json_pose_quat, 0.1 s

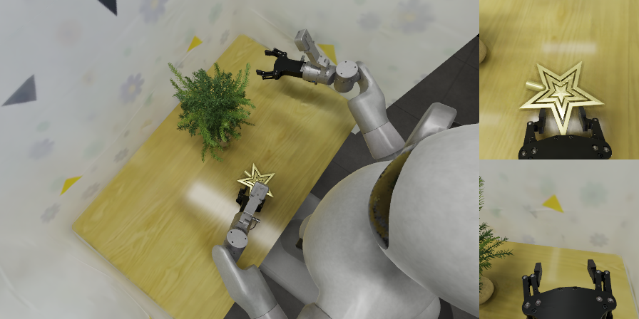R 466 -329 189, 94 24 -25, 25 -97 1, 71. L 250 20 22, 19 -68 -70, -97 -22 -6, 52. Camera 215 144 959, 15 -20 -97, -80 -60 0
{"right": {"position": [0.466, -0.329, 0.189], "rotation": [0.073, -0.784, -0.101, -0.608], "gripper": 0.071}, "left": {"position": [0.250, 0.020, 0.022], "rotation": [0.219, 0.713, -0.587, 0.316], "gripper": 0.052}}

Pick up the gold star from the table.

{"left": {"position": [0.251, 0.019, 0.017], "rotation": [0.219, 0.713, -0.587, 0.315], "gripper": 0.051}}
